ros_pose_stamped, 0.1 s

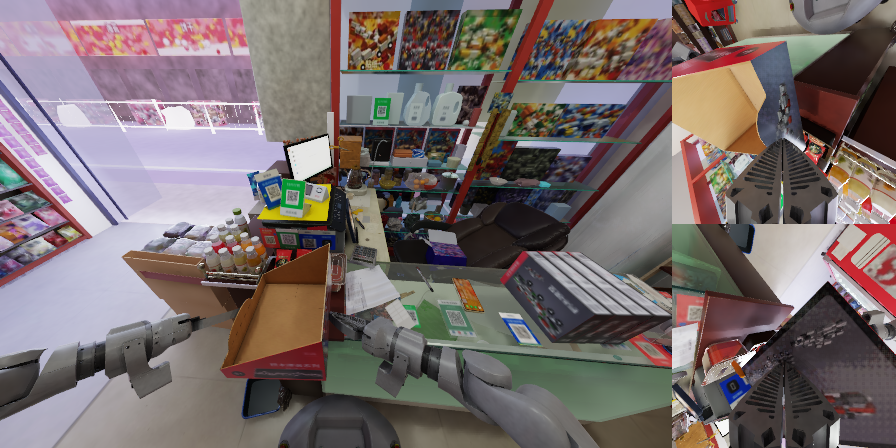R 339 29 221, 52 80 -29, -58 59 56, 0. L 348 303 223, 61 -64 -46, 24 71 -67, 0. Base. Camera 62 23 743, 81 0 -58, 0 -100 1
right_pose: {position: {x: 0.3394, y: 0.0289, z: 0.2208}, orientation: {x: -0.145, y: 0.791, z: 0.431, w: 0.410}}
right_gripper: {position: 0.0000}
left_pose: {position: {x: 0.3482, y: 0.3031, z: 0.2234}, orientation: {x: -0.016, y: 0.854, z: -0.384, w: 0.350}}
left_gripper: {position: 0.0000}
base: {forward: 0.0000, left: 0.0000, turn_left: 0.000}

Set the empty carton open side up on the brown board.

right_pose: {position: {x: 0.3364, y: 0.0357, z: 0.2097}, orientation: {x: -0.160, y: 0.789, z: 0.419, w: 0.419}}
left_pose: {position: {x: 0.3464, y: 0.3089, z: 0.2137}, orientation: {x: 0.013, y: 0.858, z: -0.364, w: 0.363}}
